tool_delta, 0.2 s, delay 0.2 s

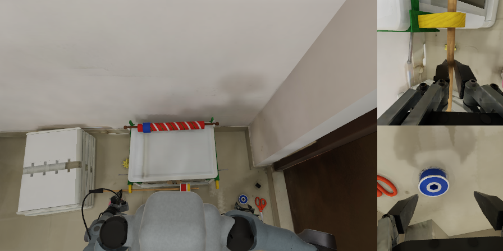R 378 1491 42, 3 87 49, -97 -9 21, 81. L -371 1293 103, 6 71 71, 3 71 -71, 10. Camera 1568, 1 93 37, 100 -2 0

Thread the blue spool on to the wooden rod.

R504487507506498497501 L500500500500500500490
